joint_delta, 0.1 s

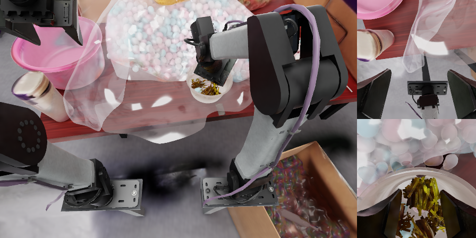R joints 14 102 60 -21 29 42, 387 -157 34, 51 -37 -78, -58 -82 2, 59. L joints 11 85 110 -88 5 11, 268 230 301, 46 0 -89, -2 -100 -1, 87. Camera -86 -12 564, 50 -2 -87, -3 -100 1

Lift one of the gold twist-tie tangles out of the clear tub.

R500500500499500500495
